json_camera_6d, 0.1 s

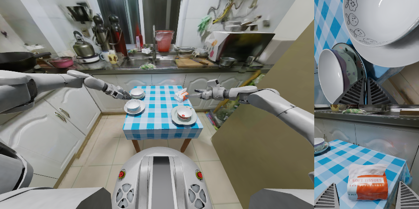R 285 -94 736, -56 -12 82, 78 -42 47, 119. L -252 -62 820, 46 24 85, -53 85 5, 4. Base. Head 0 42. Camera 535, 1 -74 -67
{"right": {"position": [0.285, -0.094, 0.736], "rotation": [-0.285, -0.901, -0.328, 0.780, -0.417, 0.466], "gripper": 0.119}, "left": {"position": [-0.252, -0.062, 0.820], "rotation": [0.711, 0.476, -0.518, -0.528, 0.847, 0.053], "gripper": 0.004}, "base": [0.000, 0.000, 0.000], "head": [-0.001, 0.741]}

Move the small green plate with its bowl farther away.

{"right": {"position": [0.285, -0.094, 0.736], "rotation": [-0.285, -0.901, -0.328, 0.780, -0.417, 0.467], "gripper": 0.120}, "left": {"position": [-0.252, -0.063, 0.820], "rotation": [0.714, 0.477, -0.512, -0.528, 0.848, 0.052], "gripper": 0.000}, "base": [0.000, 0.000, 0.000], "head": [0.000, 0.739]}
